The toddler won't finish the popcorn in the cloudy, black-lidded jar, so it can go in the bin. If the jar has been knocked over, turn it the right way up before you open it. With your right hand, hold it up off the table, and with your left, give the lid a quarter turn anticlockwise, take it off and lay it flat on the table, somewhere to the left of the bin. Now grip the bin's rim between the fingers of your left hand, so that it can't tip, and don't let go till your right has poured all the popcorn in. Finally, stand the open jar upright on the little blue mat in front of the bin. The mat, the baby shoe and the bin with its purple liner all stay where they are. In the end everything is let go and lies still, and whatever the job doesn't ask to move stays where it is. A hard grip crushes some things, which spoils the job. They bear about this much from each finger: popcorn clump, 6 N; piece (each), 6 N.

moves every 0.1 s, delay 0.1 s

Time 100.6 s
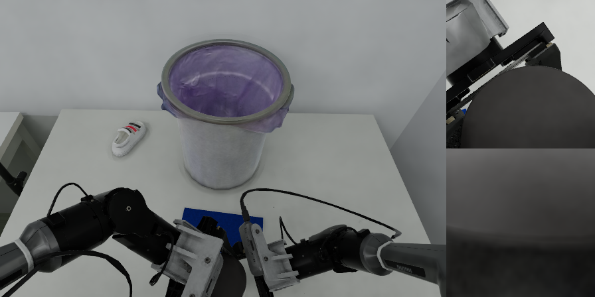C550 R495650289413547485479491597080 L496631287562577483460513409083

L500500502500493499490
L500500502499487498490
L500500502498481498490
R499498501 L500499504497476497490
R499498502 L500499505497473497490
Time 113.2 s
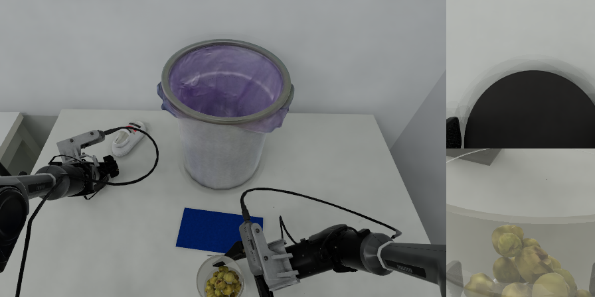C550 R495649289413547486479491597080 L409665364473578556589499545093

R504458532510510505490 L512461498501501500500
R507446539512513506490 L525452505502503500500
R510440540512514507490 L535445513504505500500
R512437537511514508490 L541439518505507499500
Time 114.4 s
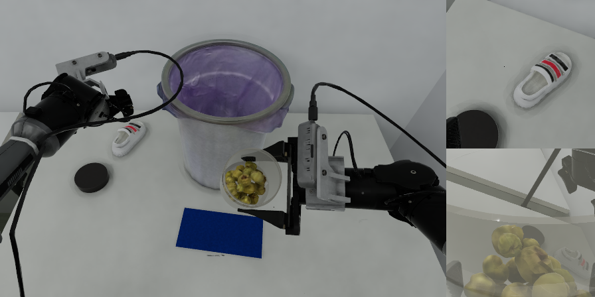C550 R503597316406526523510457590080 L430614370480575563592493537093

R510461542504512507490 L532441516510515498483
R509469540502511506490 L532447517510515498491
R507477532501510506490 L526463516509512499500
R508475536502511506490 L530468518508513500500
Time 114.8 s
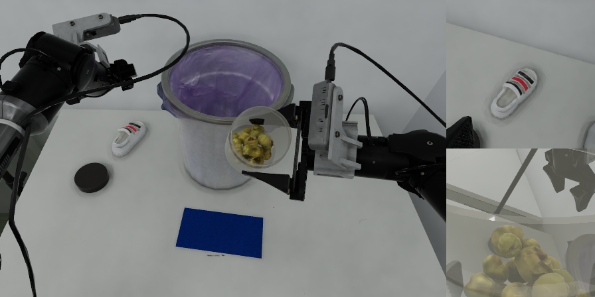C550 R505587324407521529516453587080 L437597371489573567596490527077

R509472541503512507490 L536467520509515500500
R510467549503514507490 L545466522509518500500
R511466553504515508490 L549469522509519500500
R512466555504516508490 L551477522509519500500
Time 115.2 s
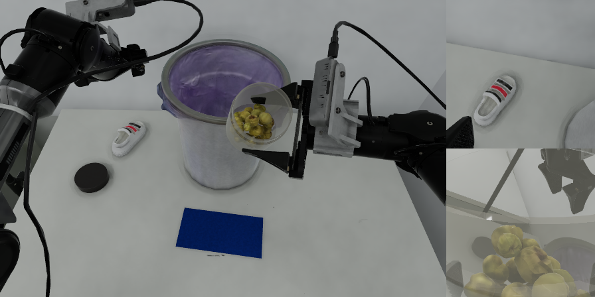C550 R505582331407519532519451585080 L445590374497573568598490514077

R513467557504517508490 L552483521508518500500
R514467558504517509490 L551491521508517500500
R514467558504517509490 L549497520508515499500
R514468558504518510490 L537507523508511498500
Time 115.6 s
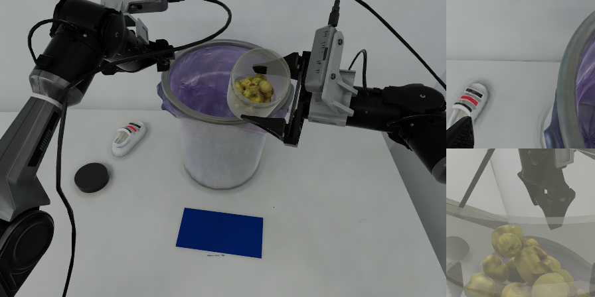C550 R506577344409516538525448582080 L458590378506574567600493499077

R515468557505518510490 L527513526509507497500
R516469557505518510490 L519514529511505496500
R516468556506518510490 L517514529511504496500
R517468555506518510490 L514507526511504496500
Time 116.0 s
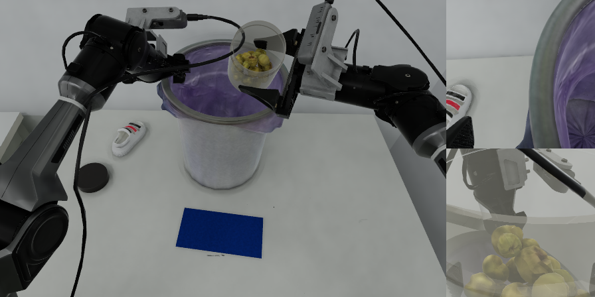C550 R506575359412512546533447578080 L464600382509576565600494493077

R518468554506518510490 L512500523511503495500
R518468553506518511490 L510491518511502495500
R518468549506518511490 L510485515511502495500
R517468537505516510490 L510482514511502495500
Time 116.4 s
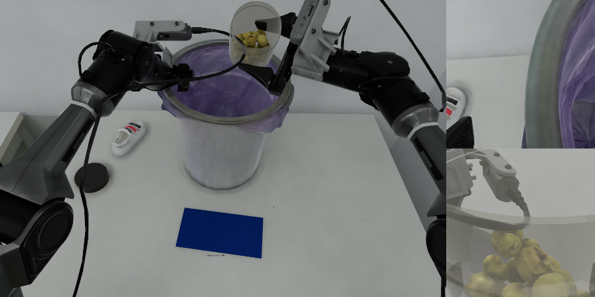C550 R507575374416507553542446573080 L465606385509576565600494492077

R517468531505515509490 L509481513511502495500
R516466526506514509490 L509481513511502495500
R516465524506514509490 L508483511510502496500
R517465521506513508490 L507485509508502497500
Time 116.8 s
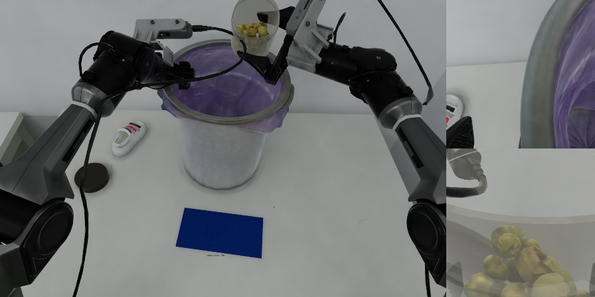C550 R509576384419505559548447570080 L466605386511573568599493491077

R516464518506512508490 L505489506505501498500
R516464515506512508490 L503491503504501498500
R516463513506512508490 L502493502
R516463512506512508490 L502495501
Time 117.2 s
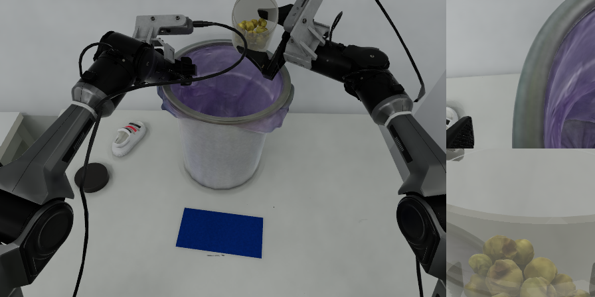C550 R509577388421503561551447568080 L467603388513570571599491490077

R516462512506512507490 L500497500
R516461510507511507490 L499498499
R516461507506511507490
R516462504506510506490
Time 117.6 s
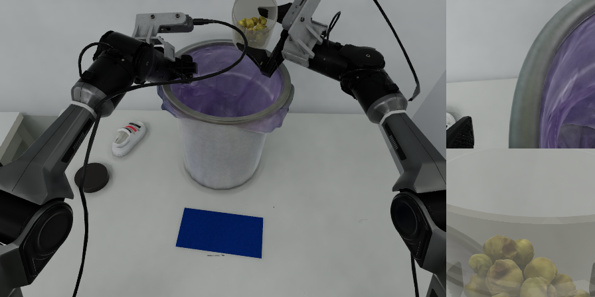C550 R509577391422502563553447567080 L467602388514568572599491490077

R516461503506510506490
R515460502506510506490
R515460502506510506490
R514465501505509506490
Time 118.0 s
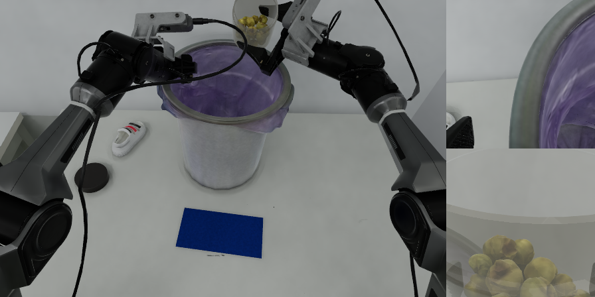C550 R510576392424501564554447565080 L467602388514568572599491490077

R511472500504507505490
R508483500503505503490
R504494502501503501490
R502501503
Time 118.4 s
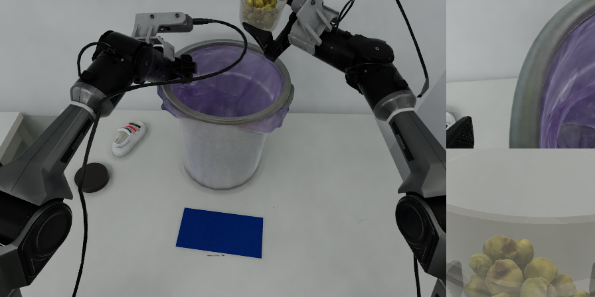C550 R513567392428494569561448559080 L467602388514568572599491490077

R500504502
R500504501
R500504501
R500504501
R499504501
R500503501
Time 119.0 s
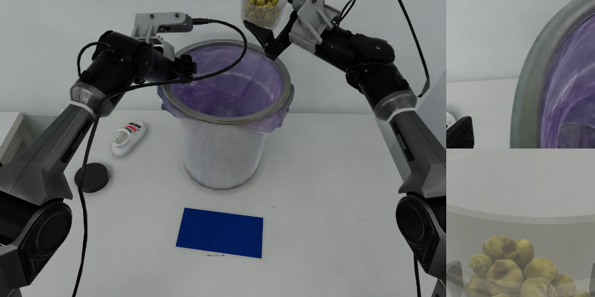C550 R513567393429494570562448559080 L467602388514568572599491490077

R500503501
R500503501
R499502501
R499502501
R500502501
hold
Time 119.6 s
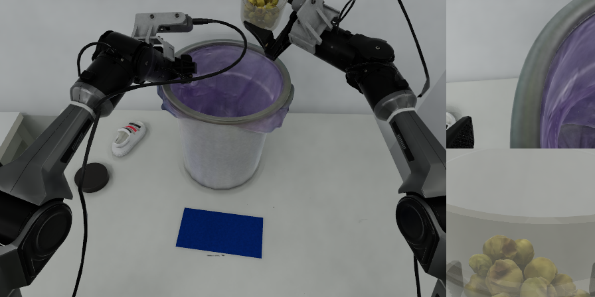C550 R513567393429494570561447559080 L467602388514568572599491490077

hold
hold
hold
L498500498500500500467
L496500496499500500467
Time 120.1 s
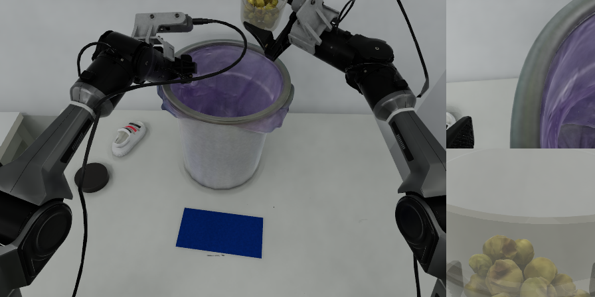C550 R513568393429495570561447559080 L467602388514569571599491490070

L496500496500500500481
L496499496
L496499495
L497499497500500500460
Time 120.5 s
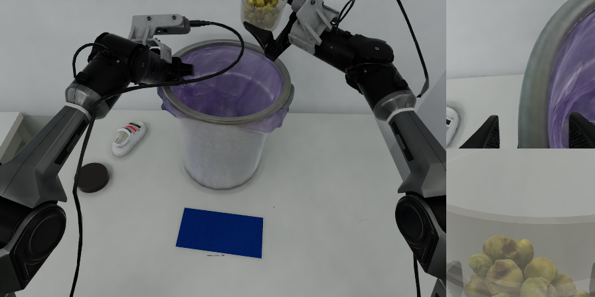C550 R513568393429495570561447559080 L466602386514569571599491490045

L498499498500500500460
L499499500500500500470
L499499500500500500477
L499500500500500500478
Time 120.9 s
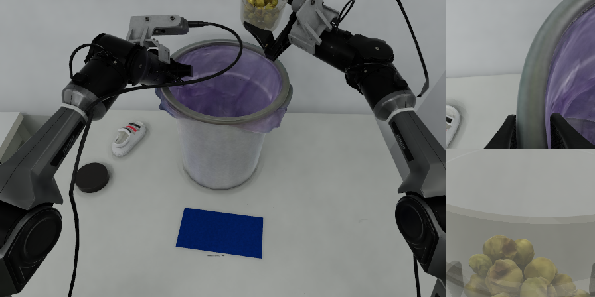C550 R513568393429495570561447559080 L465602386514569571599491490023

L500500500500500500478
R500500499506500494490 L500501500
R500500499512501489490 L500502500
R499500499524503477490
R499500500534504468490
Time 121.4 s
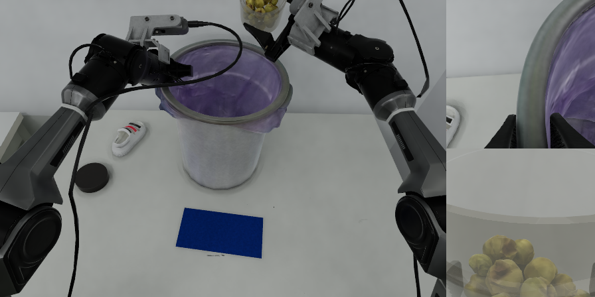C550 R513568393428494570557438554080 L465602386514569571599491490023

R500500500540505462490
R500500500543505459490
R499501500540505462490
R499501499537504464490
